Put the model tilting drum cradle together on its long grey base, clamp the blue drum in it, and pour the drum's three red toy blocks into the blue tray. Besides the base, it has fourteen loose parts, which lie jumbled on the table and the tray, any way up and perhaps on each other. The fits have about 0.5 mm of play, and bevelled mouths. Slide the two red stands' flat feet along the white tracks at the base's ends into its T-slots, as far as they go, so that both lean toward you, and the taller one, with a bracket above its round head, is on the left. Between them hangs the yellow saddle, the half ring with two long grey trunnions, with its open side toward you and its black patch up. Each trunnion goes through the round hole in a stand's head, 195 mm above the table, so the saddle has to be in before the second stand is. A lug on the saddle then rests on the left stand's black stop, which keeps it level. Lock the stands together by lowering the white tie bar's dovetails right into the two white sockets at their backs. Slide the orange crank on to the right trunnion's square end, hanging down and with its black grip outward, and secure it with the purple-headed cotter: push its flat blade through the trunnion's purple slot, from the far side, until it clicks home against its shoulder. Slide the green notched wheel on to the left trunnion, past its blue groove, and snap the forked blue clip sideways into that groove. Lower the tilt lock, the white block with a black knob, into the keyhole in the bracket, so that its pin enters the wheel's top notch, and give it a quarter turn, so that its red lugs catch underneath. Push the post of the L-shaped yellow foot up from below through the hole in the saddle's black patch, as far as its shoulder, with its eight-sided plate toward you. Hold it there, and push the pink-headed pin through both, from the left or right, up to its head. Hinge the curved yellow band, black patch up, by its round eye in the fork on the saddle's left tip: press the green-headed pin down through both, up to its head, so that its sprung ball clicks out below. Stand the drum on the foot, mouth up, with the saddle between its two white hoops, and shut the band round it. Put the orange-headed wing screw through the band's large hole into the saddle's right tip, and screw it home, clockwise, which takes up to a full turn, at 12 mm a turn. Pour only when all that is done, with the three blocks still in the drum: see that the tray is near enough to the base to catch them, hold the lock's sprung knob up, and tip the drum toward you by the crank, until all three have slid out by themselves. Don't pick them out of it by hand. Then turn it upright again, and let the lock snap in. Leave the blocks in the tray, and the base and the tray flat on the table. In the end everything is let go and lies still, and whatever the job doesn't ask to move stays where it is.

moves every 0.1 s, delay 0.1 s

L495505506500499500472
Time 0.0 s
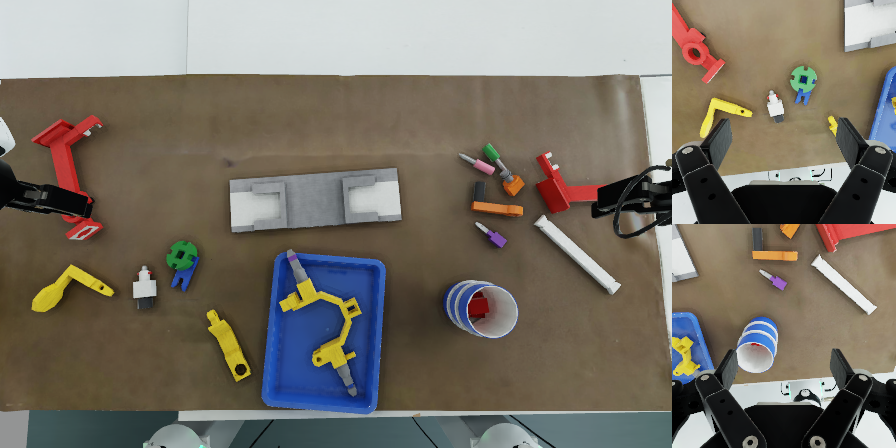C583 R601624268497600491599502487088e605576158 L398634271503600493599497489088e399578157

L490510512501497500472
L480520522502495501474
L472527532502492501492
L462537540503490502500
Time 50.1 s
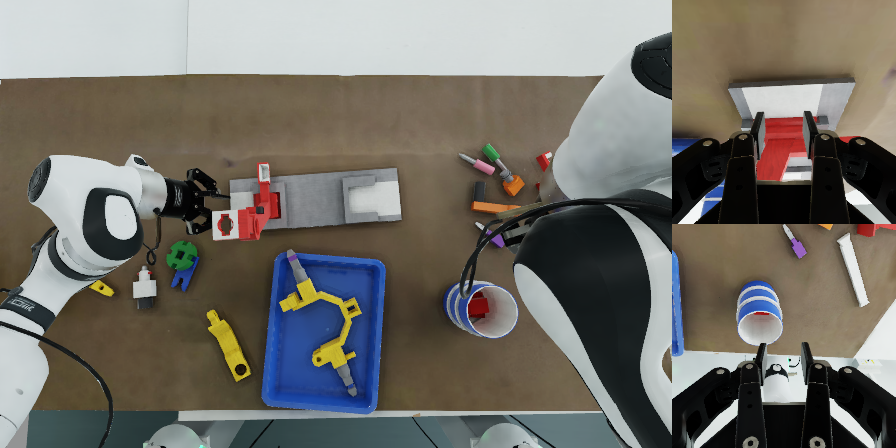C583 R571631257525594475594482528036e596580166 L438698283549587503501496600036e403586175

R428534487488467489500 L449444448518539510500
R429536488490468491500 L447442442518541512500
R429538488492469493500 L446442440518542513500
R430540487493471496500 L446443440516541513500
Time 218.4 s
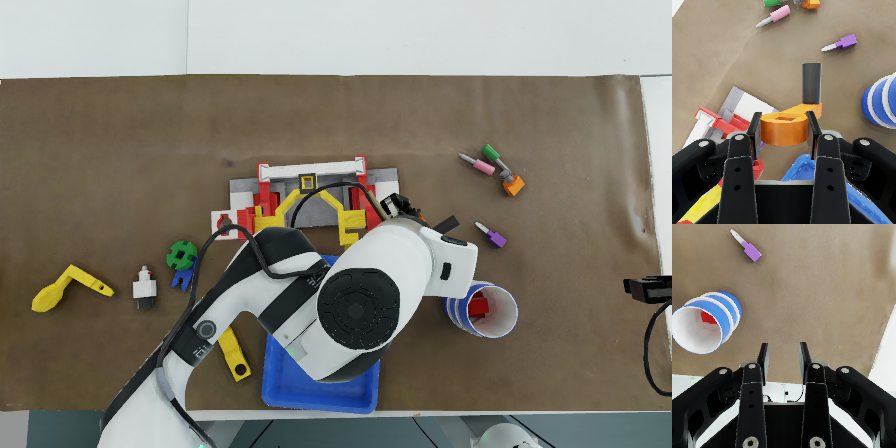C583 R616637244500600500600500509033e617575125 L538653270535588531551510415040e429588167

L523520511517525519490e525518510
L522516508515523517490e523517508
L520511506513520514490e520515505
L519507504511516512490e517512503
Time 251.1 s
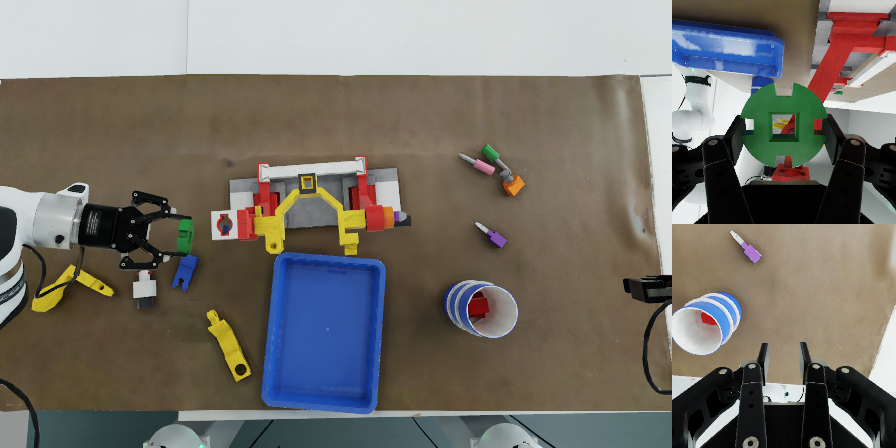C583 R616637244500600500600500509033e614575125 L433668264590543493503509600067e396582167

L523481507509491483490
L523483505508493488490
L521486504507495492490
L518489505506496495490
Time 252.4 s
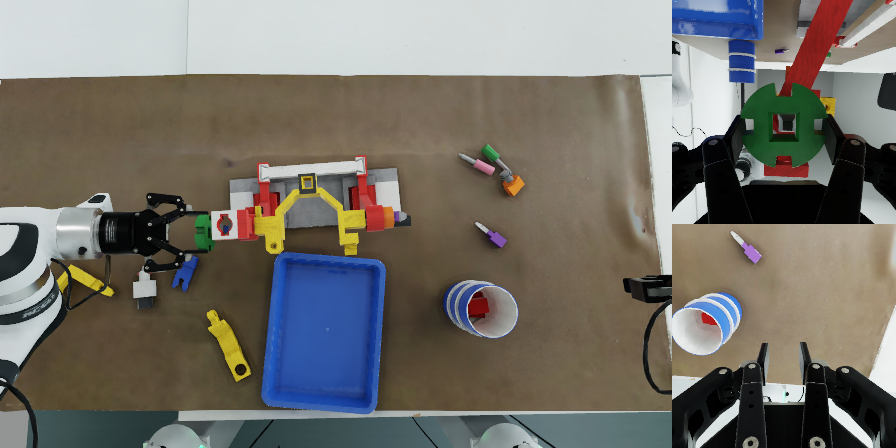C583 R616637244500600500600500509033e614575125 L444664266596527504495503600067e397581165

L502496502502498498490
hold
hold
hold
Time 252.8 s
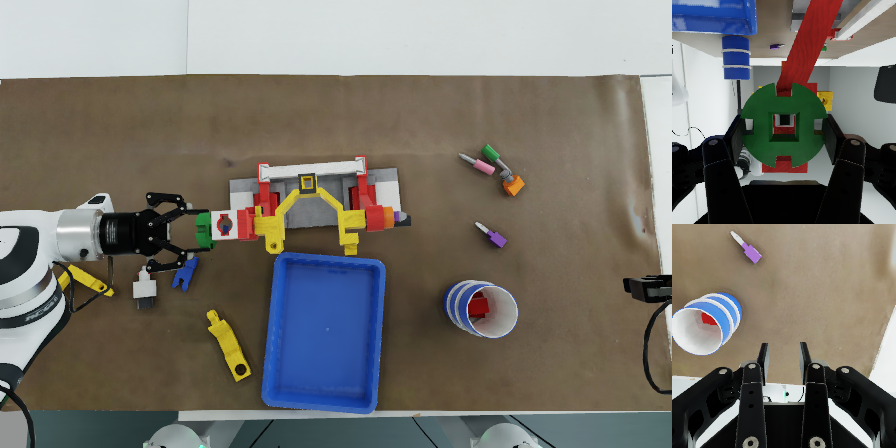C583 R616637244500600500600500509033e614575125 L444663267597525507493500600067e397580164

hold
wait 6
L503500501
L506500501
L508500501
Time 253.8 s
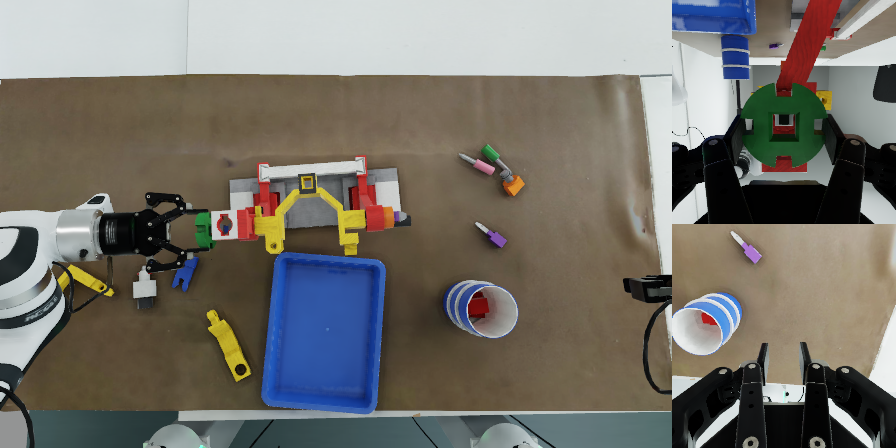C583 R616637244500600500600500509033e614575125 L444663267597525507493500600067e397580163

L509501502
L510501502
L509502502
L510502502
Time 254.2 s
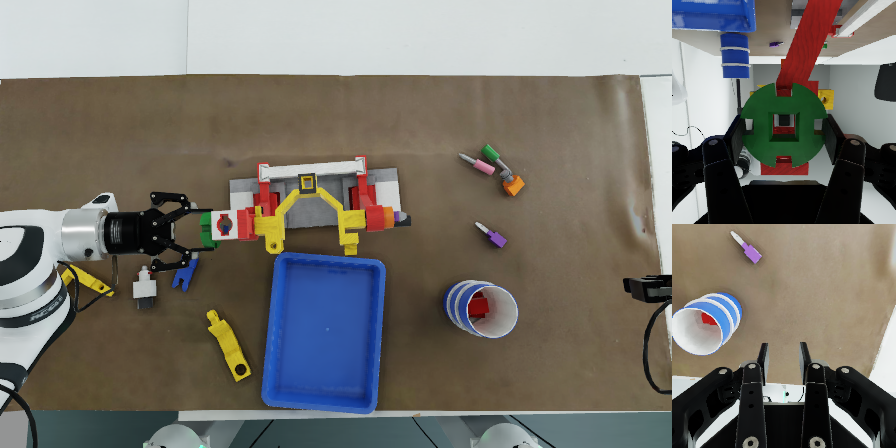C583 R616637244500600500600500509033e614575125 L447662267597525507493500600067e398580163

L510502501
L510502501
L511502501
L512502501
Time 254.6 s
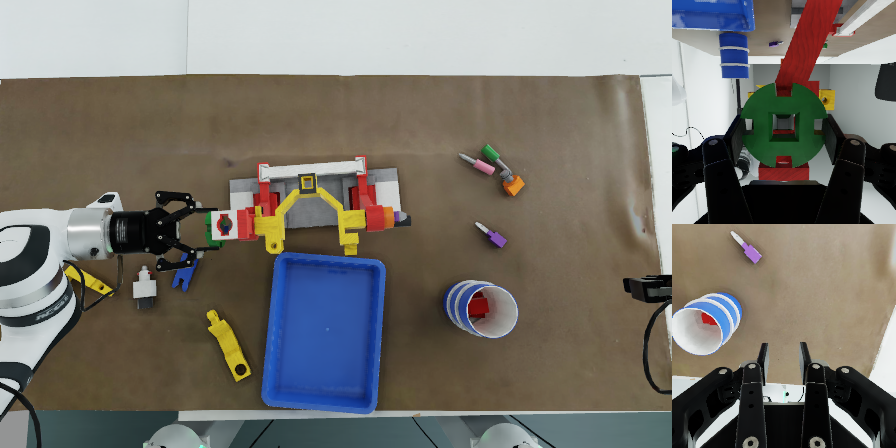C583 R616637244500600500600500509033e614575125 L449662267597525507493500600067e398580164

L512501501
L513500501
L513500501
L511500501
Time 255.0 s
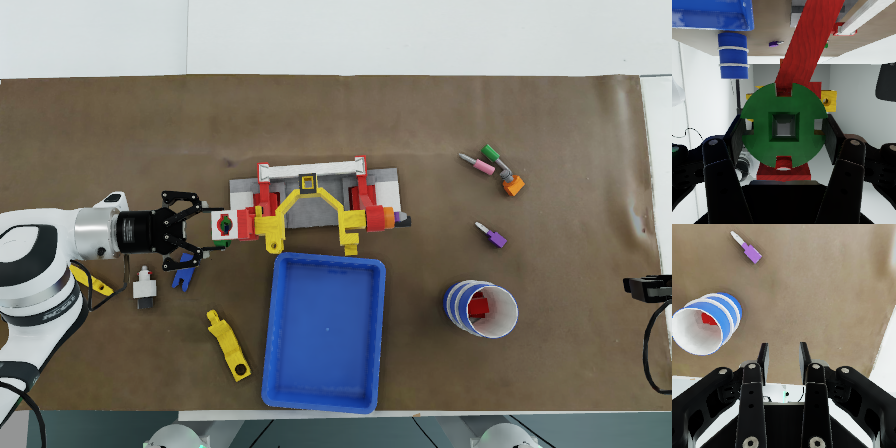C583 R616637244500600500600500509033e614575125 L452663268597525507493500600067e399580164

L511501501
L511501501
L511501501
L512500501
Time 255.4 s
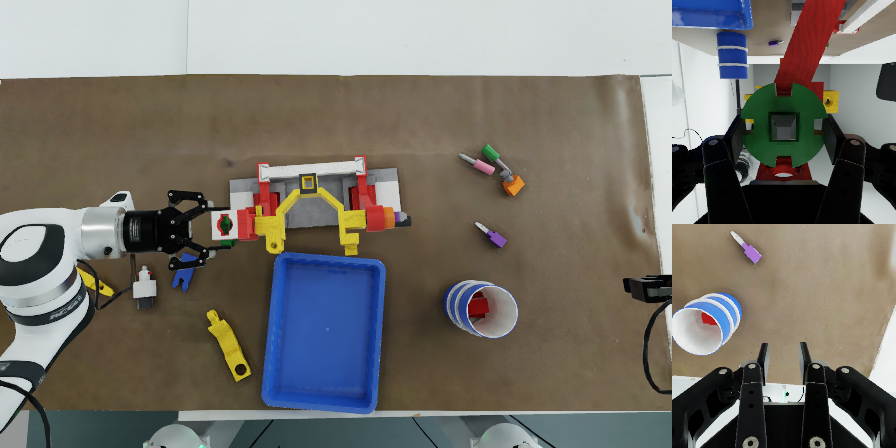C583 R616637244500600500600500509033e614575125 L454663268597525507493499600067e399580164

L513500500
L512500500
L512500499498501500490
L511499499
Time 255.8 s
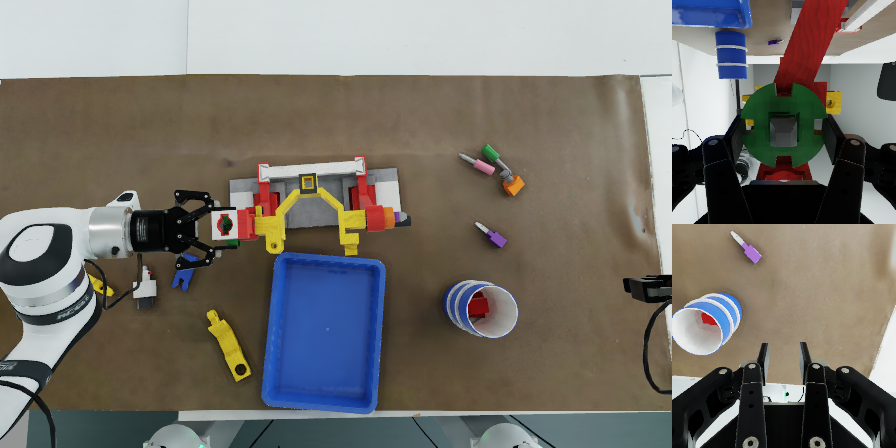C583 R616637244500600500600500509033e614575125 L457663268597525506494499600067e400580164

L511499499
L512499499
L513499499
L513499499
L512499499
L512499499
L512499499
L500500500500500500490
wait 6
L500500500500500500514
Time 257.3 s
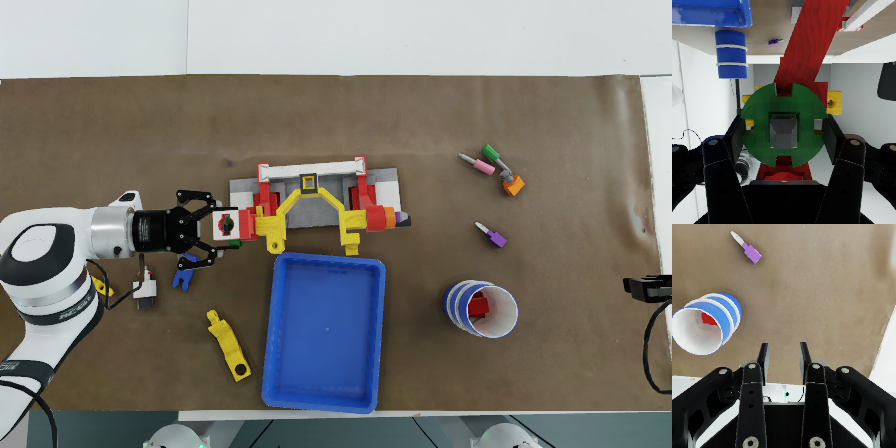C583 R616637244500600500600500509033e614575125 L458663268597524506494499600067e400580164

L500500500500500500514
L500500500500500500514
L500500500500500500509
L498500500
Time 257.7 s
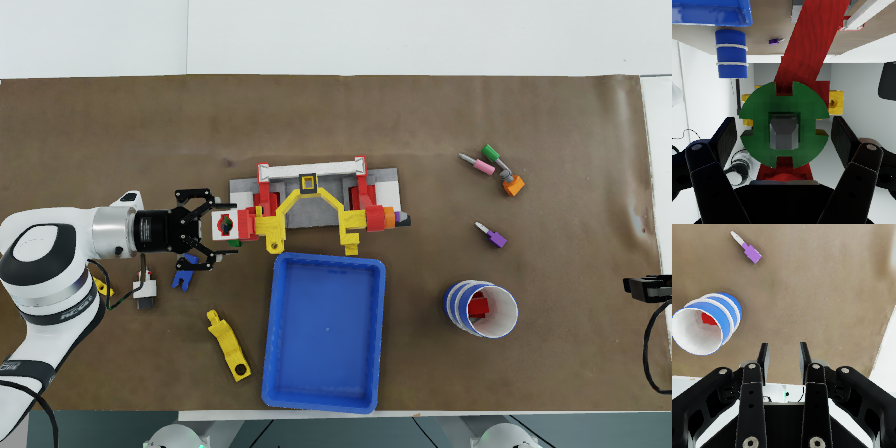C583 R616637244500600500600500509033e614575125 L459663268597524506494499600081e400580164

L497500501
L497500501
L497500501
L498500500
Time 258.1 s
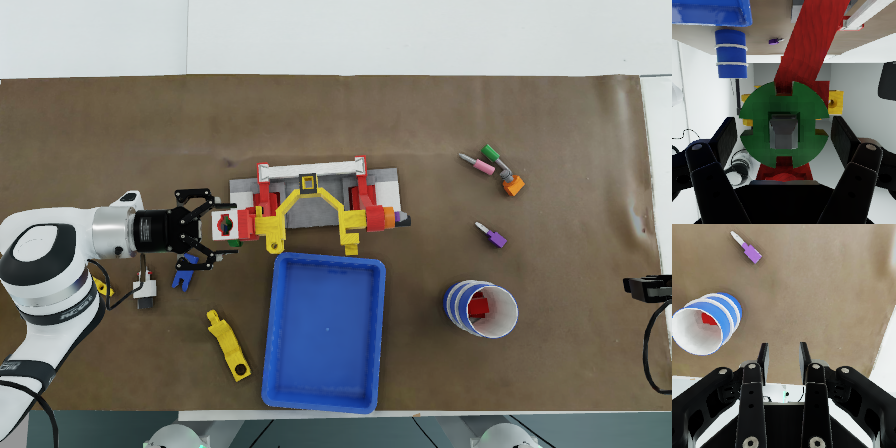C583 R616637244500600500600500509033e614575125 L458663268597524506494499600081e400580164

hold
hold
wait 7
R500500500500500500515 L495499499
R500500500500500500515 L489498498
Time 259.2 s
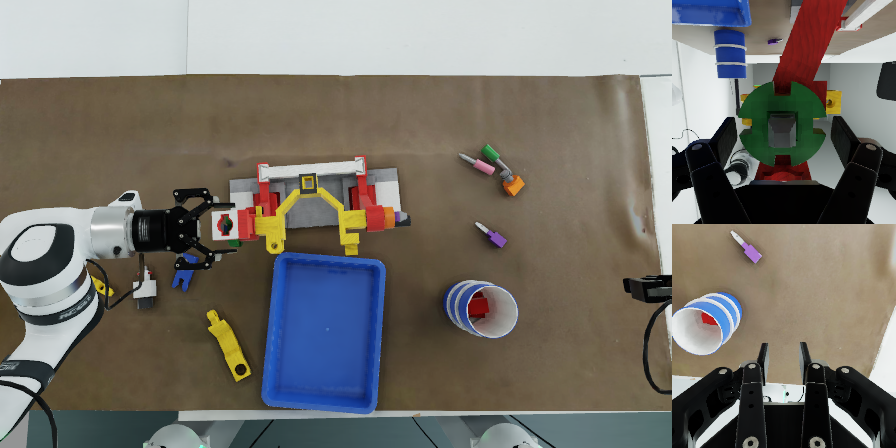C583 R616637244500600500600500509033e614575125 L458663268597524507493499600081e400580164

R500500500500500500514 L483496498
L479495496
R498504502500506500500 L472493494
R497509504500511500500 L467491493
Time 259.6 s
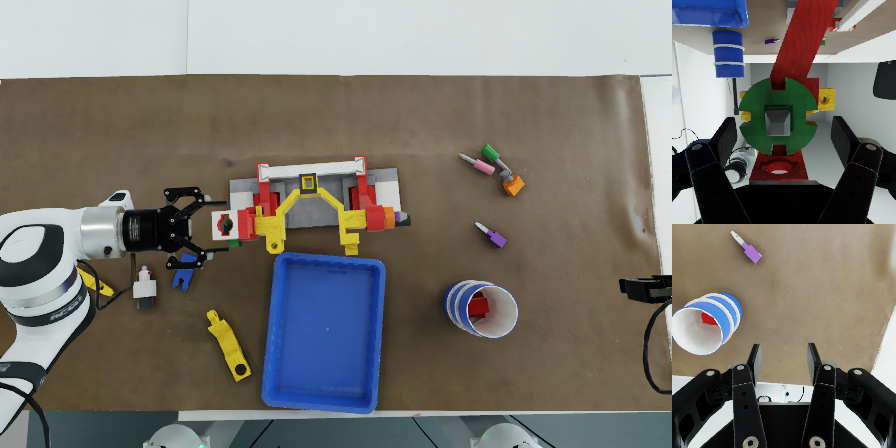C583 R616637244500600500600500508048e614575125 L453662269597524508492499600081e399580163

R494517507500520501500 L460489491501504502500
R491525510500527501500 L456487488503505503500
R489534514500536501500 L462488482508509507500
R487540516501542501500 L471489476513513511500
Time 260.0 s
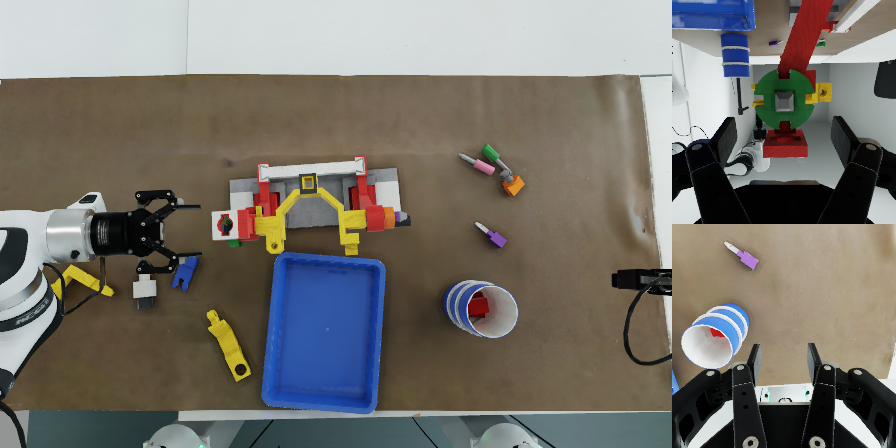C583 R614641245498600499599501487048e613574127 L442659266596526507494497600081e397579161

R487544517501546500500 L478491469519519516500
R487545517500548500500 L481492464523523520500
R487545517500548500500 L476492462527526523500
R487544517500549500500 L471492461528527524500
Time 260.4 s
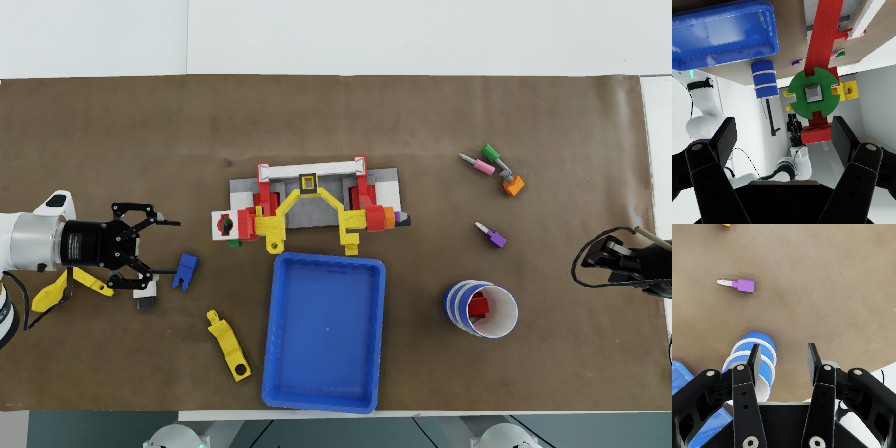C583 R610652250497600498581501442048e611574132 L433657257591542496514479597081e395577154

R487543517501549499500 L466492464528529525500
R487543516501549499500 L462492467528529526500
R486542515501549499500 L457491472527529528500
R486542515500548499500 L453490475527530528500
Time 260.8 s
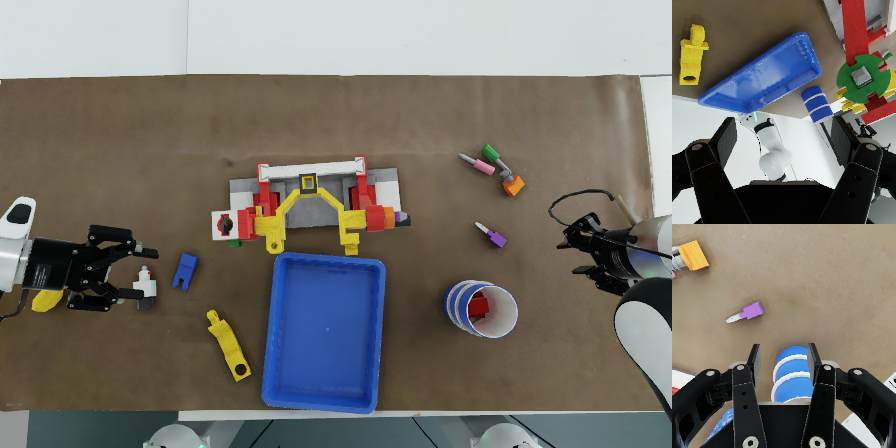C583 R606664255497600498540499409048e608573139 L422654245574566487548462579081e395575142

R487542515500548498500 L449487479525530529500
R487541516501548498500 L446484481523530529500
R487539516501546498500 L446481484520528528500
R488537514502543498500 L448479486518526527500
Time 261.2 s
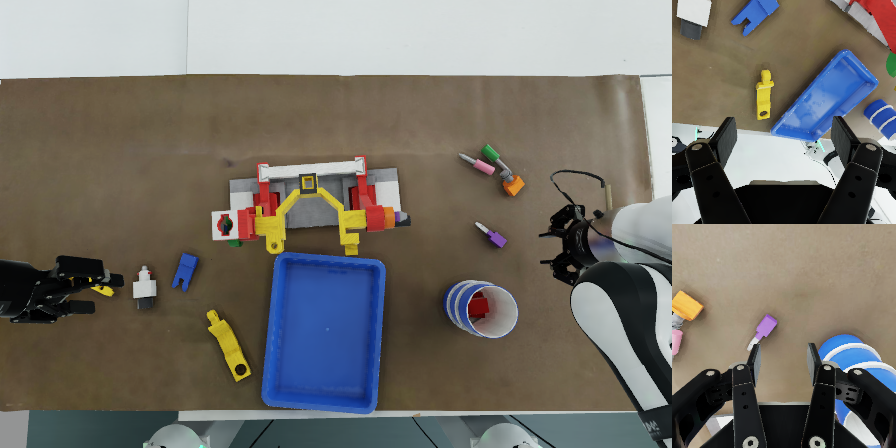C583 R602676260498600497489497401048e606574147 L406650238546588488579466550081e395575129

R489533512502538498500 L453478489514523524500
R490530511502533498500 L457479491512520522500
R492529508502527498500 L463482493509517519500
R494529507503522499500 L467484495507515516500
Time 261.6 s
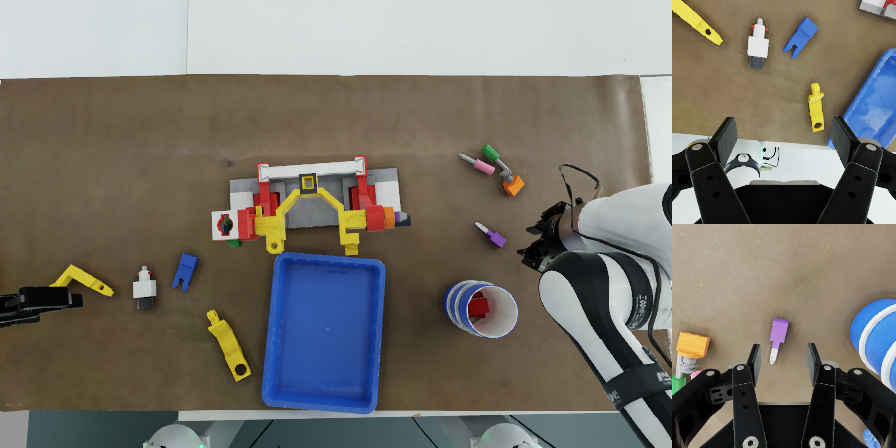C583 R599686264499600497451497413048e605575154 L392643234520598494595482526081e395577119

R496527505503515499500 L473488496505512513500
R497526503503509499500 L477490497504510511500
R497521501503505499500 L482492498503507509500
R497516500503502499500 L485494499502506508500
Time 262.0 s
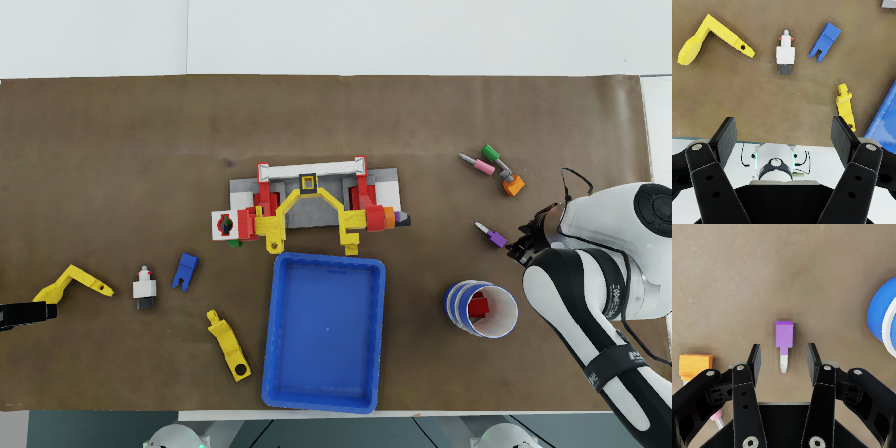C583 R598693265499600497437497423048e604576159 L385639232507600498599493515081e395578115

R497512499 L487496499502505506500
R497509499 L488497500502505506500
R498507499 L490498500501504504500
R498505499 L492499500501503503500
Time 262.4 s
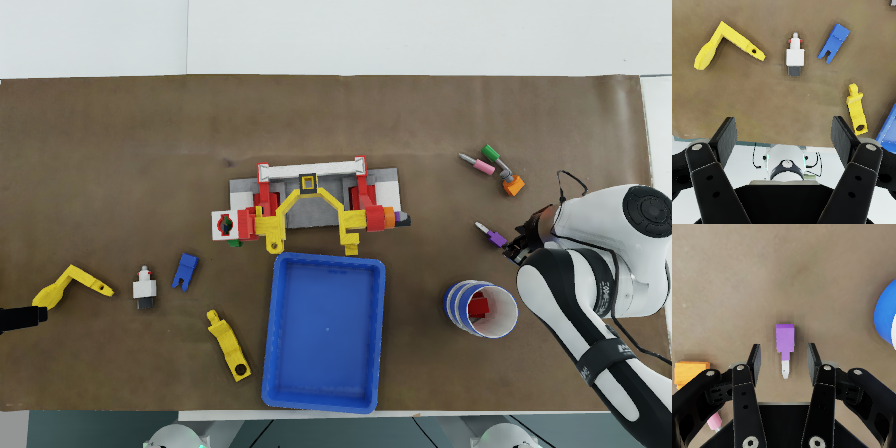C583 R598697265500600497435498424048e604577160 L383637231503600499599497512081e395578113

R498504499 L493500500500502503500
R498503499 L494501500500502503500
R498503499 L494501500500502503500
R498502498 L494501500
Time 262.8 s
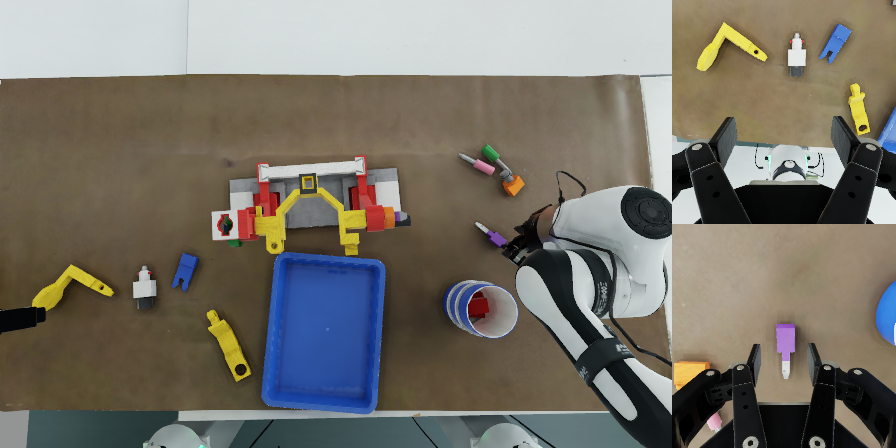C583 R597697266500600498435498424048e604577161 L382637231502600500599498511081e395578113

R499501498 L495501500
R501498498 L497501501
R502497499 L498501501
R502496499
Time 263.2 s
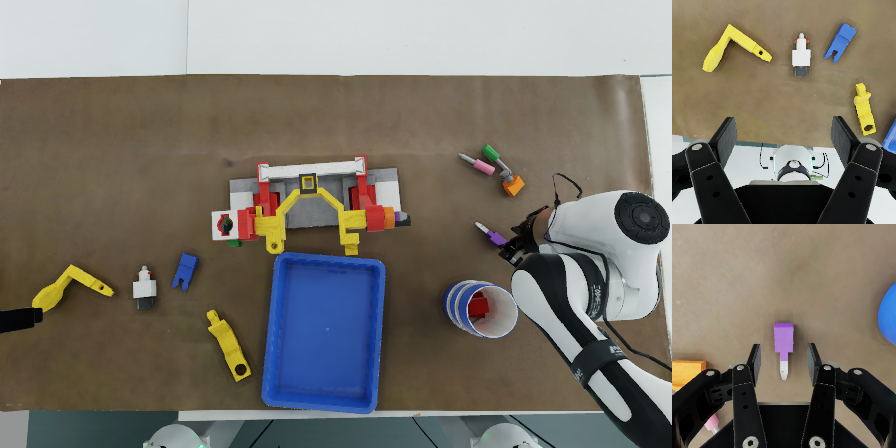C583 R597699266500600499436499424048e604577161 L381637231500600500600500510081e396578113

R502496498
R501496498
R501497498
R501497498
R502499498
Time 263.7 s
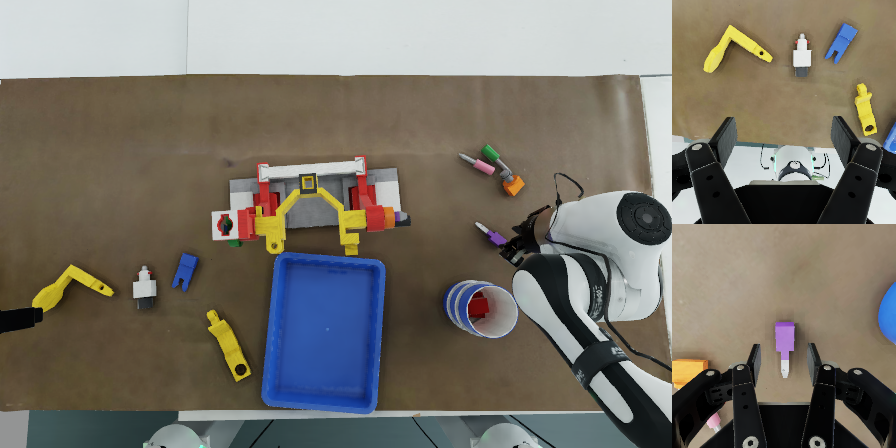C583 R597698266499600500435500424048e604577160 L381637231500600500600500509081e396578113

R502500498
hold
hold
hold
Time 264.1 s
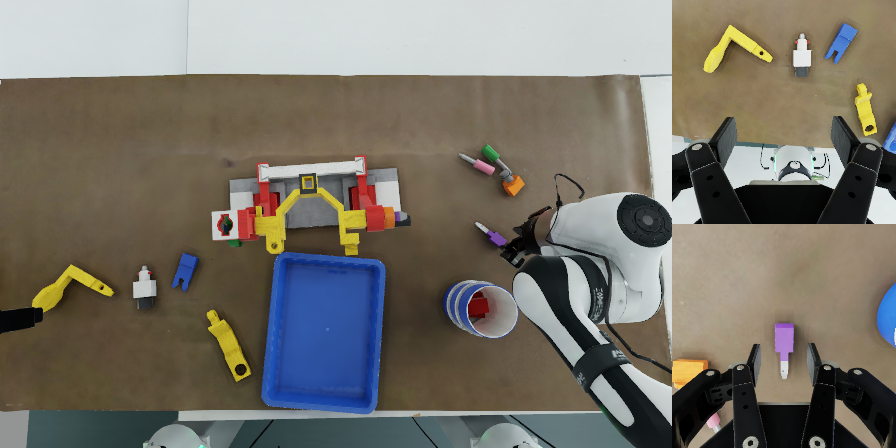C583 R597698265500600500436500423048e604577160 L381637231500600500600500509081e396578113

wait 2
R500503500
R500507500
R500510501
R500513502
R500515504
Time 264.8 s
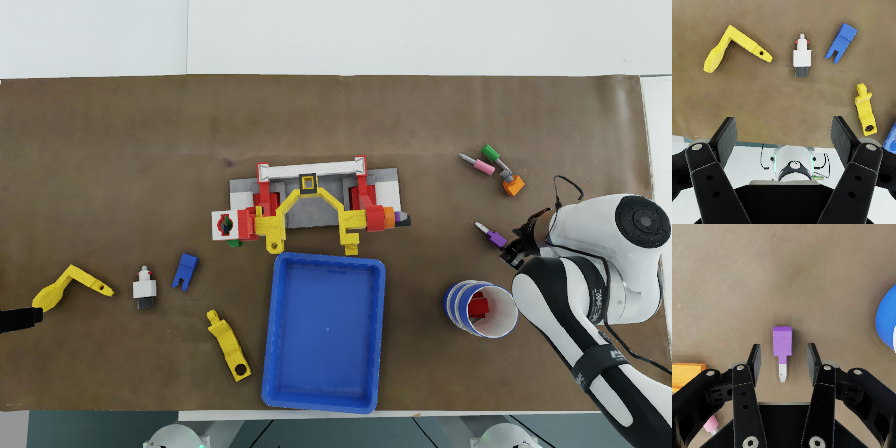C583 R597699264500600499436500423048e604577160 L381637231500600500600500509081e396578113

R500517505
R499518506
R499520507
R499521508
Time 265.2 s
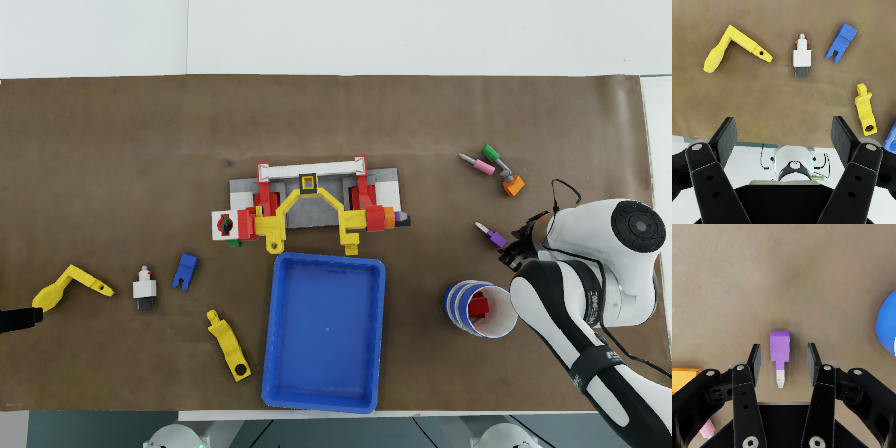C583 R597701263500600500436500423048e604577160 L381637231500600500600500509081e396578113

R499522509
R499522509
R499522509
R499521509
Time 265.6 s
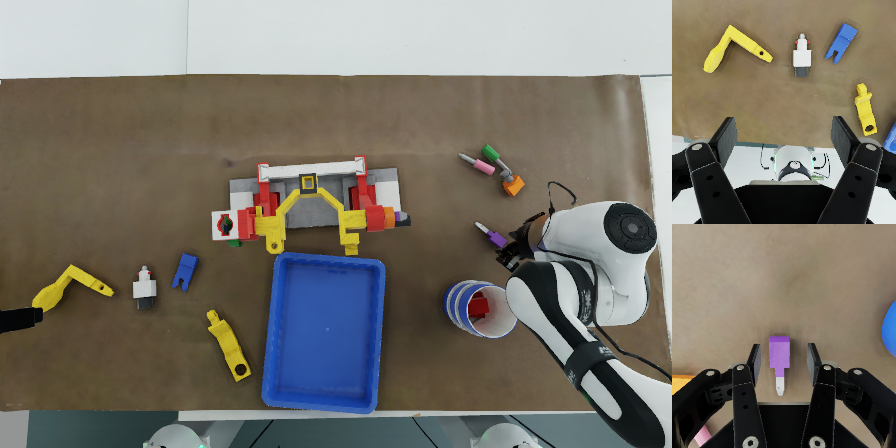C583 R598704263500600500436500423048e604577162 L381637231500600500600500509081e396578113

R499520508
R499518508
R498516508
R498513508
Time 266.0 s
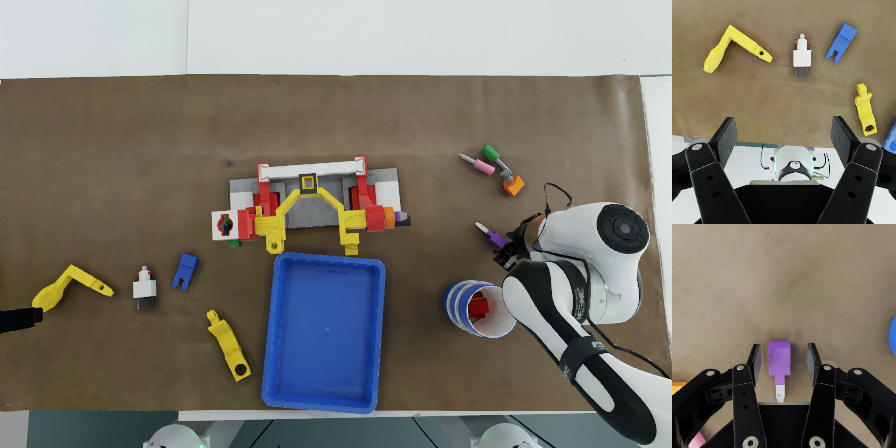C583 R598707263500600500436500423048e604578163 L381637231500600500600500509081e396578113

R498511508
R498510508
R498510508
R498509508
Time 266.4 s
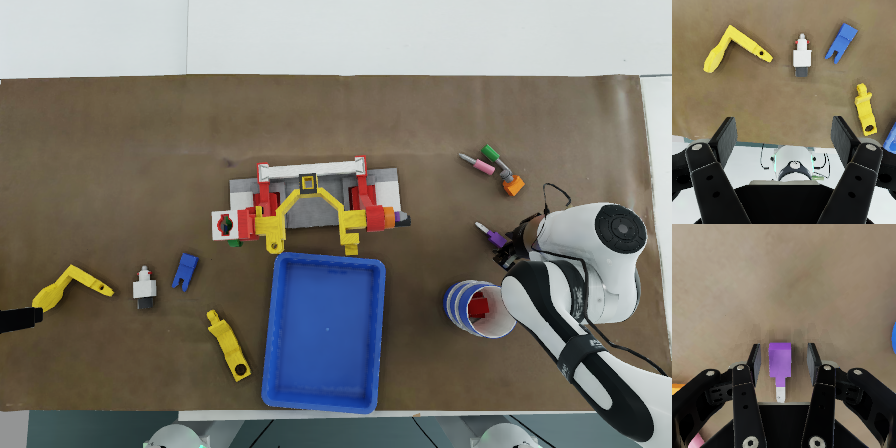C583 R598708264500600500436500424048e604578164 L381637231500600500600500509081e396578113

R498507507
R498503506
R498499505
R498497504
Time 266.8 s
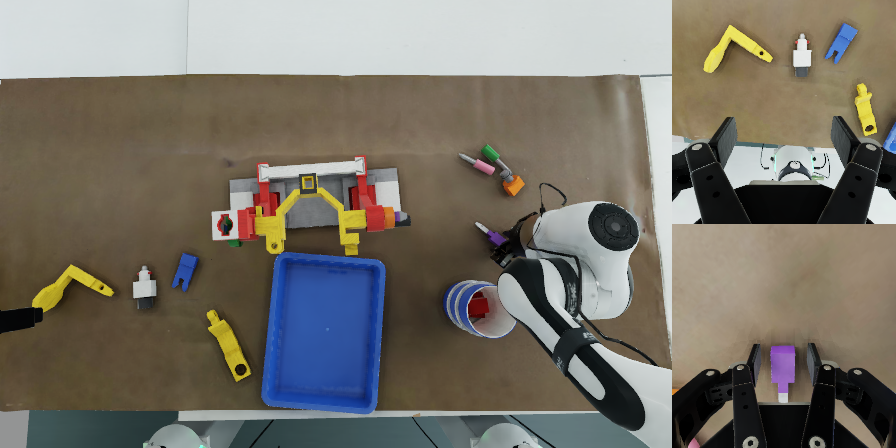C583 R598711265501600500436500423048e604579167 L381637231500600500600500509081e396578113

R499497501
R500498499
R500499498
R501499497
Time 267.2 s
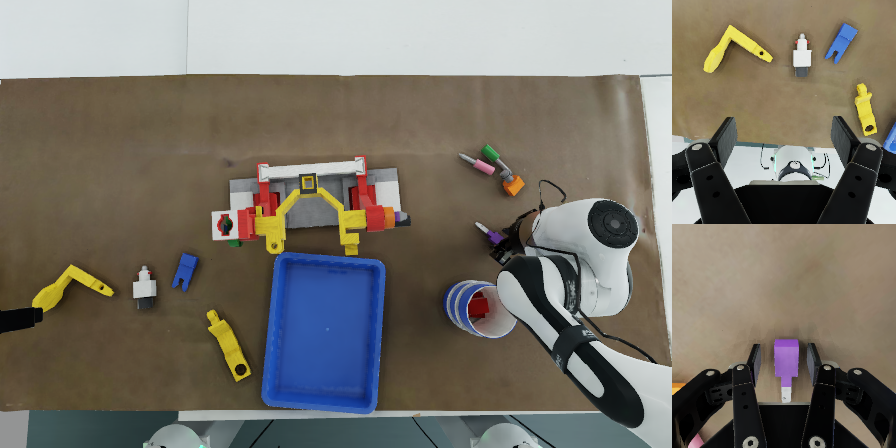C583 R597710266501600500436501423048e603579167 L381637231500600500600500509081e396578113

R501499497
R501499497
R500499498
R500499498
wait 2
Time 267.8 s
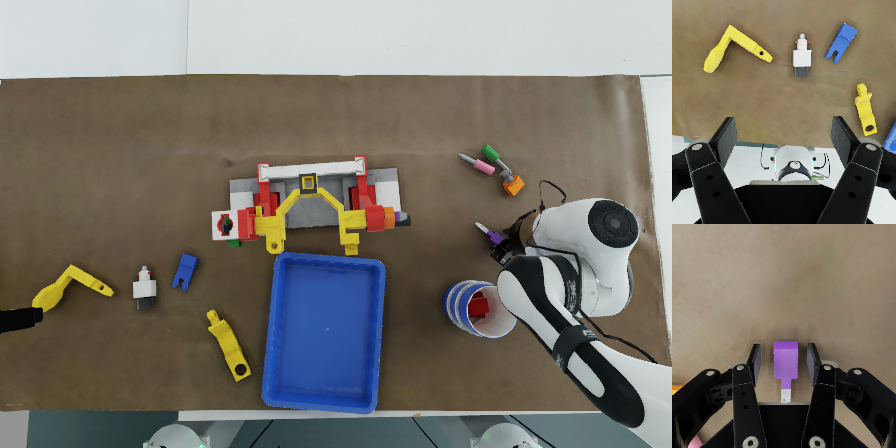C583 R597710266501600500436500423048e603579167 L381637231500600500600500509081e396578113

hold
R499499500500500501460
R499499500500500501460
R499499500500500501460
R499499499500500501470
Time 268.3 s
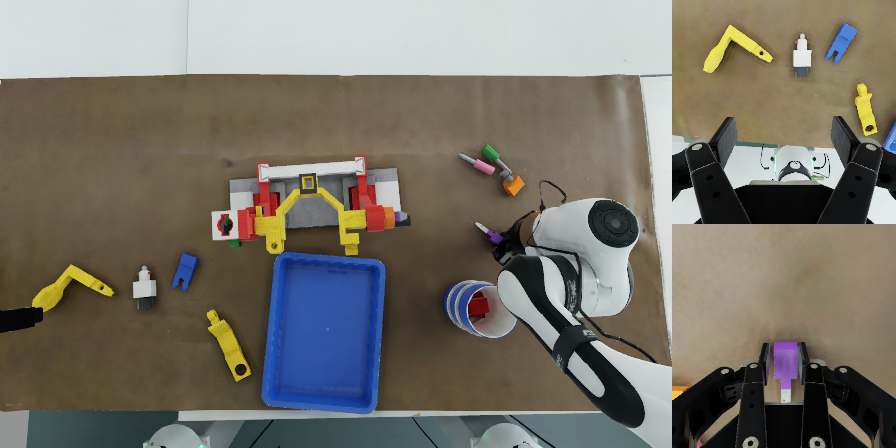C583 R597710266501600500436500423026e603579167 L381637231500600500600500509081e396578113

R499499499500500501478
R499499499500499500478
R500499499500499500478
hold
